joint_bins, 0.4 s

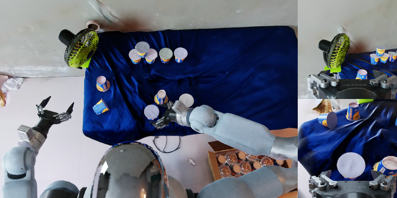R joints 13 24 -69 121 67 -29 1, 409 -61 59, 34 58 -74, 87 -50 1, 95. L joints 96 -62 -71 -134 -40 34 23, 415 328 209, 91 -26 -31, -27 -96 2, 104. Camera -3 -31 1159, 41 0 -91, 1 -100 0

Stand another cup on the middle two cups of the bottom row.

130 140 118 120 131 134 136 236 128 128 128 128 128 128 128 255
